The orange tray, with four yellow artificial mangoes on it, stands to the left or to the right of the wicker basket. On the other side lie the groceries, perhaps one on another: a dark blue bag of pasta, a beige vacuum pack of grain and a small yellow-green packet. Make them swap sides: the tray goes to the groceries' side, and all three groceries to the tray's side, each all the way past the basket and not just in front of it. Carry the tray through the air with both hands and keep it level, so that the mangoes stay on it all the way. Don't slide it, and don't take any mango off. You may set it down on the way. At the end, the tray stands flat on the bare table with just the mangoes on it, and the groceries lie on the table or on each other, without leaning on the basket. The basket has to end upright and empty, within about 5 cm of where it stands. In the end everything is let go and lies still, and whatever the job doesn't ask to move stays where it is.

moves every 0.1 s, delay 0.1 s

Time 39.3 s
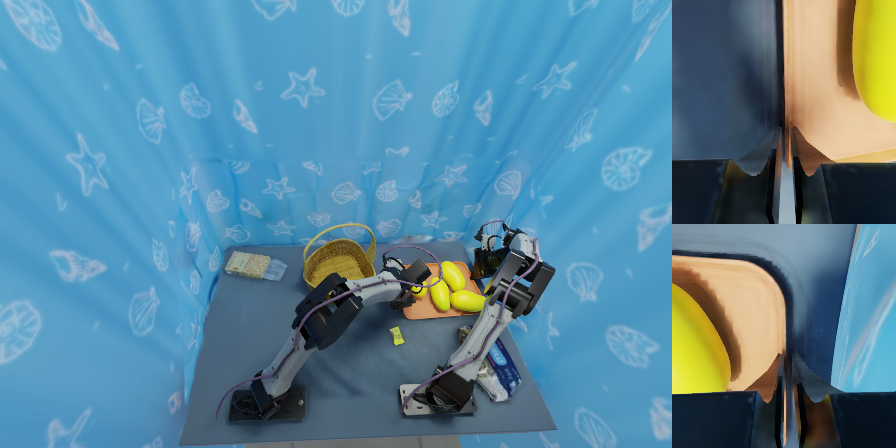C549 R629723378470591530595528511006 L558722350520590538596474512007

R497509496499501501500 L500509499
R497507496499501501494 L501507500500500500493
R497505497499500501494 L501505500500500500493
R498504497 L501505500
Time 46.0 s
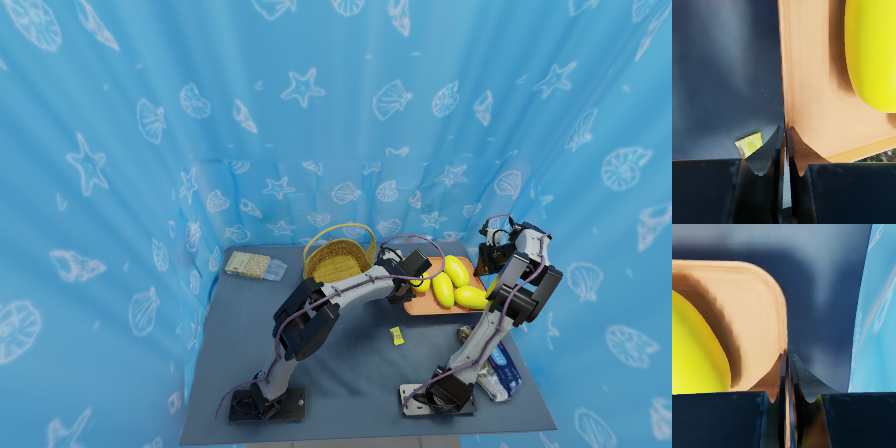C549 R624707372471590533596527508003 L554701345526588540595469508003

R454453457499505500498 L447478462497504507498
R448456457499506500498 L441481461497504507498
R440462460499506499498 L434488461496504507498
R435467464500507499498 L430493463496505507498
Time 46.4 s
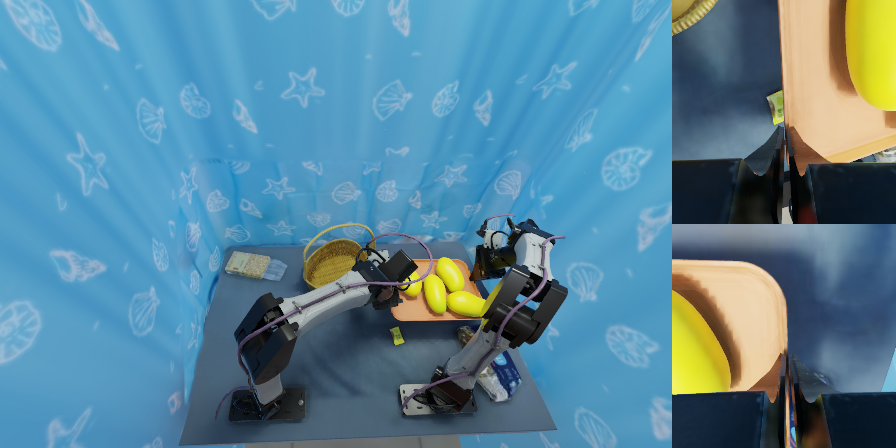C549 R610695360472590534596528505003 L540688335528587541594467505004

R432477470500507499498 L426504467495505508498
R431484475501508499498 L426512469495506508498
R430490479501508499498 L425518470494507509498
R430493482501509500498 L425521471494509509498
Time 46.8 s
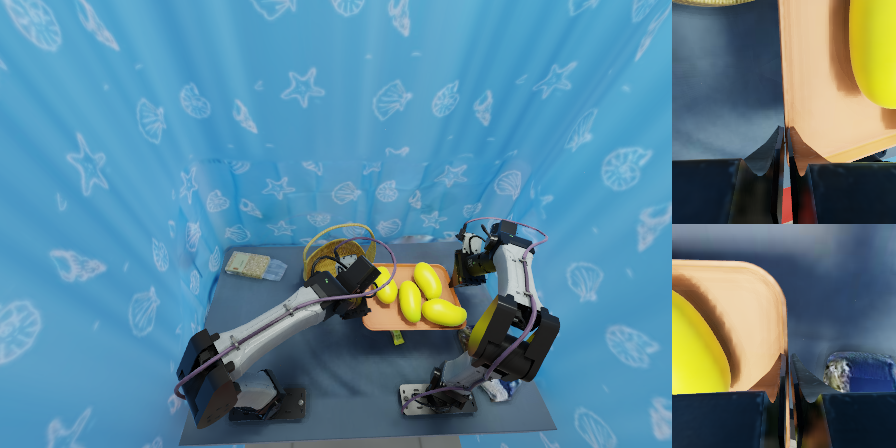C549 R588689351473590534596527505003 L517682326529586542594467504004

R430493484501511501498 L426522471493512509498
R431493484502512501498 L427523471492514509498
R430493484502512502498 L428522470491517509498
R431492485503513503498 L431522469490519508498
